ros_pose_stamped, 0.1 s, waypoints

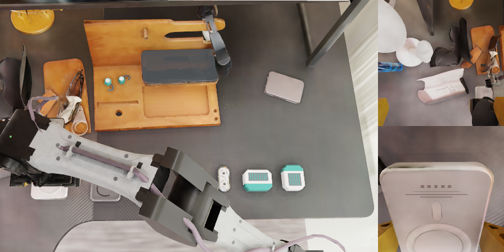R 190 172 44, 1 4 -100, 1 -100 -4, 66. L 271 324 314, 47 0 -88, 3 -100 1, 94. Camera 2 -4 870, 33 -12 -94, -3 -99 11
right_pose: {position: {x: 0.1897, y: 0.1721, z: 0.0437}, orientation: {x: -1.000, y: -0.004, z: -0.004, w: 0.019}}
right_gripper: {position: 0.0660}
left_pose: {position: {x: 0.2710, y: 0.3242, z: 0.3140}, orientation: {x: 0.970, y: 0.016, z: 0.244, w: 0.003}}
left_gripper: {position: 0.0940}

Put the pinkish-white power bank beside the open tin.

right_pose: {position: {x: 0.1876, y: 0.1618, z: 0.0155}, orientation: {x: -1.000, y: 0.004, z: 0.007, w: -0.010}}
right_gripper: {position: 0.0600}
left_pose: {position: {x: 0.2712, y: 0.3241, z: 0.3143}, orientation: {x: 0.970, y: 0.016, z: 0.244, w: 0.003}}
